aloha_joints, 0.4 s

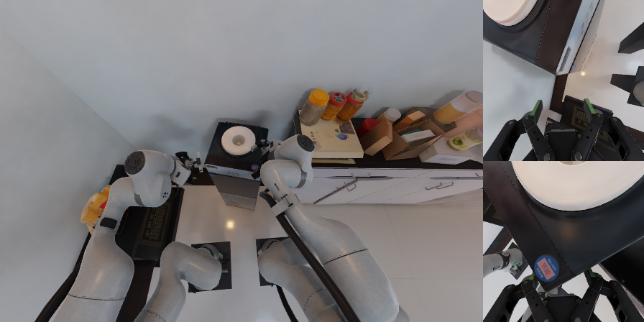R joints 18 -40 -15 -146 11 116 -36, 384 -122 911, 14 35 -93, 65 -74 -18, 86. L joints -26 -50 27 -147 11 122 77, 403 206 942, 34 -21 -92, -93 -16 -31, 86. Camera 61 -13 1662, 46 -3 -89, -7 -100 0
[-0.451, -0.871, 0.472, -2.567, 0.199, 2.128, 1.337, 1.00, 0.313, -0.702, -0.263, -2.547, 0.201, 2.031, -0.632, 1.00]

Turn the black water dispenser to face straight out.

[-0.450, -0.869, 0.466, -2.570, 0.199, 2.134, 1.325, 1.00, 0.392, -0.463, -0.413, -2.315, 0.211, 1.996, -0.909, 1.00]
